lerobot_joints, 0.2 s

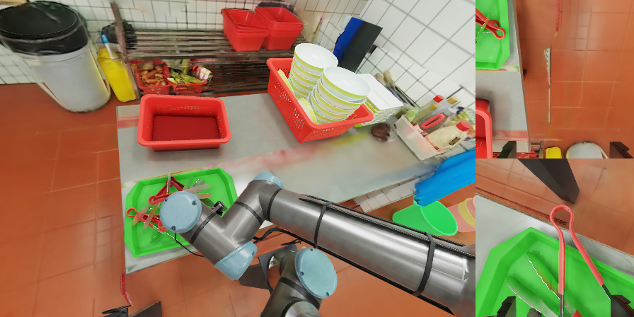R joints 124 -103 135 -120 -105 12, 230 -66 118, 10 -24 -96, -37 89 -26, 88. L joints 73 -126 111 -102 -82 -16, 373 362 435, 47 0 -88, -1 100 -1, 87. Camera 82 0 776, 47 -31 -83, -32 -93 17
{"right_j1.pos": 124.3, "right_j2.pos": -102.7, "right_j3.pos": 135.5, "right_j4.pos": -119.6, "right_j5.pos": -105.0, "right_j6.pos": 12.3, "right_grip.pos": 100, "left_j1.pos": 72.9, "left_j2.pos": -125.8, "left_j3.pos": 110.7, "left_j4.pos": -101.9, "left_j5.pos": -81.9, "left_j6.pos": -16.0, "left_grip.pos": 100}

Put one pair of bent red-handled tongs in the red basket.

{"right_j1.pos": 124.1, "right_j2.pos": -101.9, "right_j3.pos": 136.3, "right_j4.pos": -121.3, "right_j5.pos": -105.0, "right_j6.pos": 12.0, "right_grip.pos": 78, "left_j1.pos": 72.9, "left_j2.pos": -125.8, "left_j3.pos": 110.7, "left_j4.pos": -101.9, "left_j5.pos": -81.9, "left_j6.pos": -16.0, "left_grip.pos": 100}
